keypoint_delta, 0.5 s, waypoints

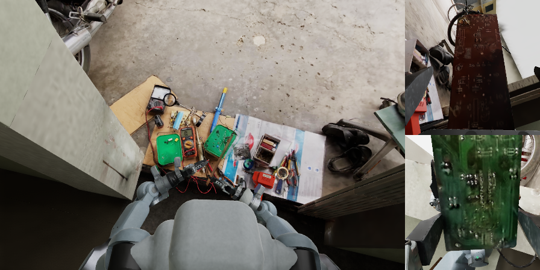R 17 1230 280, -85 -21 48, -5 94 33, 76. L 7 1202 347, 88 -10 46, 8 -93 -35, 101. Camera 1516, -1 93 36, 100 1 0

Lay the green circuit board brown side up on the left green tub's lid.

R497500501497536506499456482 L516500500500500500500500500
